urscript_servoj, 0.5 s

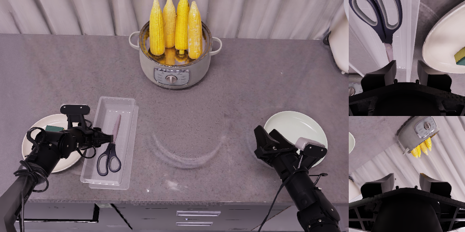R joints -4 61 -29 -55 -26 85, 337 -245 196, 94 27 -19, -12 81 57, 52. L joints -9 92 -62 -3 34 -5, 390 228 69, 51 -11 -85, 7 99 -9, 39. Camera 16 -8 856, 49 -1 -87, 0 -100 1
servoj([-0.0714, 1.0623, -0.5089, -0.9613, -0.4524, 1.4749]) # right
rq_move(99) # right
servoj([-0.1643, 1.6089, -1.0777, -0.0558, 0.5921, -0.0883]) # left
rq_move(140) # left

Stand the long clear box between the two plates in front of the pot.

servoj([-0.1561, 1.6299, -1.0465, -0.0492, 0.5640, -0.0904]) # left
rq_move(255) # left
